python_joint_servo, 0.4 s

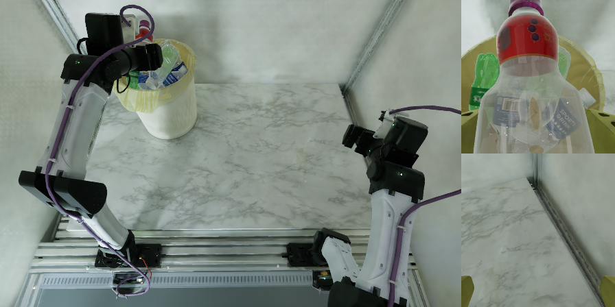R joints -20 51 60 -42 0 0, 267 -412 296, 78 -32 -54, -38 -93 0, 93. L joints -9 100 119 -49 -4 -8, 483 231 399, 86 -10 -49, -6 -99 9, 72. Camera -110 -9 851, 51 -1 -86, -1 -100 1
right.servo_j([-0.343, 0.884, 1.051, -0.734, 0.000, 0.007])
right.gripper.move(0.093)
left.servo_j([-0.154, 1.744, 2.084, -0.850, -0.067, -0.132])
left.gripper.move(0.072)

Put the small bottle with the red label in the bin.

left.servo_j([-0.016, 1.903, 2.076, -0.707, -0.006, -0.129])
left.gripper.move(0.032)
